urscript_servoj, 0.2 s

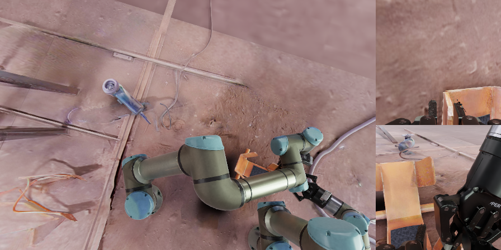R joints 21 -89 138 -79 -53 19, 322 -312 117, 33 86 -38, 93 -36 0, 40. L joints 29 -47 76 -106 -113 -144, 353 -273 35, -45 0 -89, -89 7 45, 19. Camera 206 158 1239, 17 6 -98, 32 -95 0
servoj([0.3598, -1.5452, 2.4106, -1.3723, -0.9175, 0.3398]) # right
rq_move(139) # right
servoj([0.5028, -0.8191, 1.3242, -1.8480, -1.9685, -2.5082]) # left
rq_move(198) # left

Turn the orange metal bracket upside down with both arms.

rq_move(138) # right
servoj([0.5023, -0.8194, 1.3300, -1.8555, -1.9690, -2.5088]) # left
rq_move(243) # left
